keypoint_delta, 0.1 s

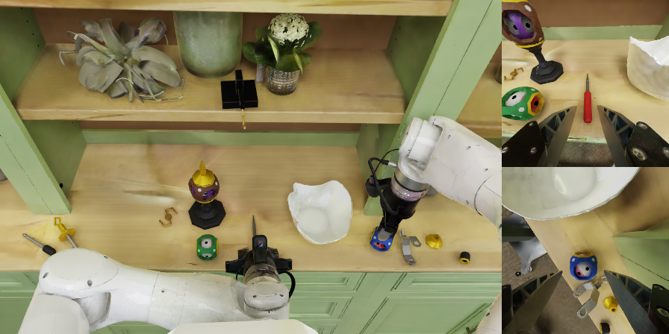R 360 824 510, 0 100 0, 47 0 88, 71. L 33 859 459, -4 63 77, 100 1 5, 33. Camera 909, 2 76 65, 100 -2 0

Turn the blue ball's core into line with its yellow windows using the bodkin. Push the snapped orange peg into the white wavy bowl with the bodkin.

R501523500498500496502500504 L500514513506501500497501500
